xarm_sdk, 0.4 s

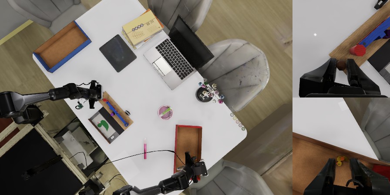R 567 -534 66, 52 -23 -82, -41 -91 0, 26. L 388 110 34, 31 -27 -91, -68 -74 -2, 18. Camera 533 -142 1063, 6 7 -100, 77 -64 0
right.set_servo_cartesian([567.1, -533.6, 66.5, -179.7, -34.7, -24.2])
right.set_gripper_position(247)
left.set_servo_cartesian([387.7, 110.3, 33.6, -179.0, -24.4, -43.0])
left.set_gripper_position(169)

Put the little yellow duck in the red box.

right.set_servo_cartesian([570.5, -534.1, 79.3, -179.7, -36.8, -24.2])
right.set_gripper_position(251)
left.set_servo_cartesian([387.7, 110.4, 33.6, -179.0, -24.5, -43.0])
left.set_gripper_position(32)
